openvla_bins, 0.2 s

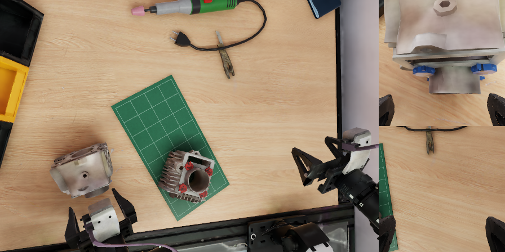R 271 47 624, -42 -60 68, 91 -26 33, 89. L -201 164 606, -48 -69 54, 87 -33 35, 87. Camera 714, 33 -1 -94

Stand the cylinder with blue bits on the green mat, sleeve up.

128 128 128 128 128 128 247 125 123 132 128 128 128 228
